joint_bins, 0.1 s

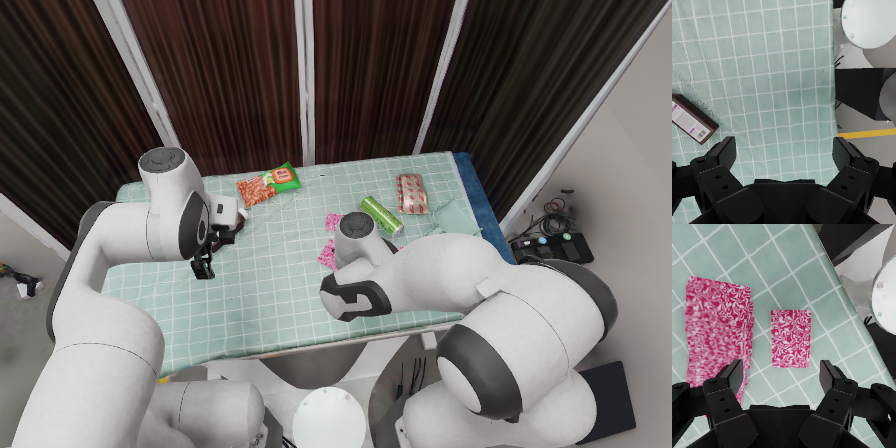R joints 18 -8 12 -160 0 154 100, 336 -62 103, 4 -2 -100, -91 42 -4, 68. L joints 1 -41 0 -153 1 112 44, 325 258 301, -1 1 -100, -100 -2 1, 85. Camera -105 10 1126, 53 -3 -85, -4 -100 2

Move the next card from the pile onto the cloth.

127 128 129 128 129 128 127 205 128 128 128 128 128 128 128 255
